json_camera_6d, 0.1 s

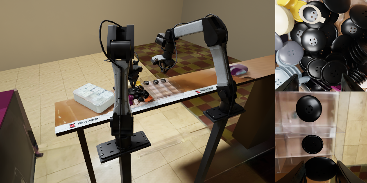R 169 -138 1107, -14 78 60, -41 -60 69, 35. L -45 -40 987, 7 77 63, 82 32 -48, 49. Camera 578, 0 -84 -55
{"right": {"position": [0.169, -0.138, 1.107], "rotation": [-0.902, 0.152, -0.404, -0.409, -0.601, 0.686], "gripper": 0.035}, "left": {"position": [-0.045, -0.040, 0.987], "rotation": [0.572, -0.553, 0.606, 0.817, 0.319, -0.480], "gripper": 0.049}}

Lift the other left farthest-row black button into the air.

{"right": {"position": [0.169, -0.127, 1.116], "rotation": [-0.920, 0.188, -0.345, -0.388, -0.569, 0.725], "gripper": 0.028}, "left": {"position": [-0.048, -0.028, 0.995], "rotation": [0.605, -0.463, 0.648, 0.797, 0.351, -0.493], "gripper": 0.050}}
